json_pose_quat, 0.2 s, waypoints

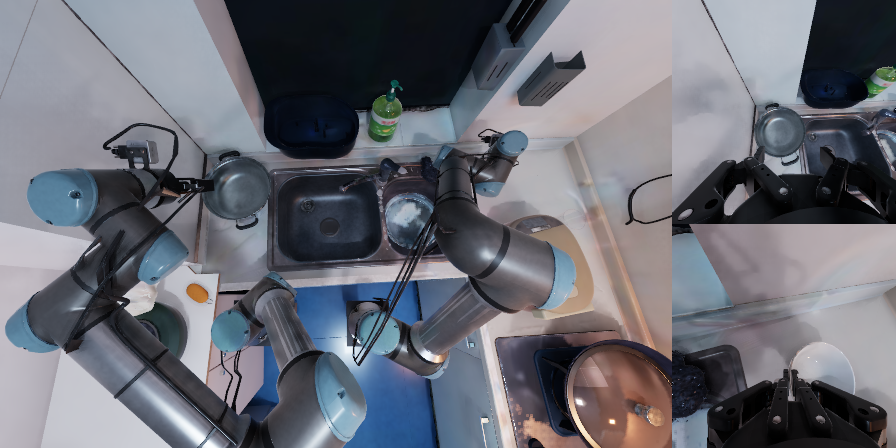R 595 -683 75, 20 -25 -95, -25 -95 20, 7. L 373 271 416, 48 0 -88, 0 -100 0, 88. Camera 106 -89 990, 27 0 -96, 1 -100 0
{"right": {"position": [0.595, -0.683, 0.075], "rotation": [0.116, 0.980, -0.116, 0.116], "gripper": 0.007}, "left": {"position": [0.373, 0.271, 0.416], "rotation": [0.001, 0.969, 0.000, 0.246], "gripper": 0.088}}

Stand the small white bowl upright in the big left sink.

{"right": {"position": [0.568, -0.636, 0.139], "rotation": [0.112, 0.983, -0.082, 0.120], "gripper": 0.000}}
